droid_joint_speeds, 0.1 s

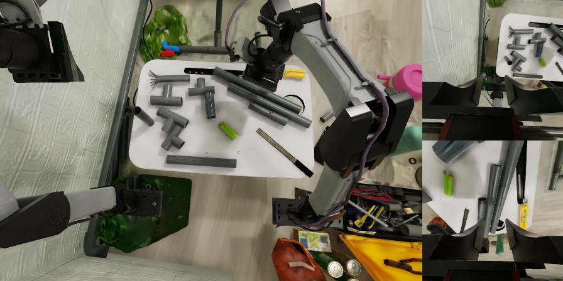R joints 20 119 106 -70 -14 -54, 378 -127 97, 1 27 -96, 97 -25 -6, 52. L joints 12 85 110 -87 5 9, 273 330 303, 47 1 -88, 3 -100 1, 54. Camera 56 -2 712, 22 4 -98, 6 -100 -3

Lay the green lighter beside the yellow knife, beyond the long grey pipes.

[0.33, -0.32, -0.48, 0.28, 0.12, 0.67, 0.41, 0.00, 0.00, 0.00, 0.00, 0.00, 0.00, 0.37]
